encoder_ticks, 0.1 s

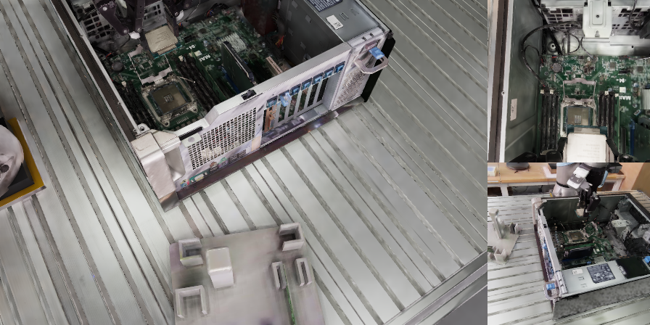R joints 60 -110 132 -112 -89 60, 339 -40 179, 0 0 -100, 100 0 0, 45. Camera 217 -473 614, 24 39 -89, 85 -53 0
2729,797,3552,777,1037,2729,45

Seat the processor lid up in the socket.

2725,842,3631,651,1035,2729,30
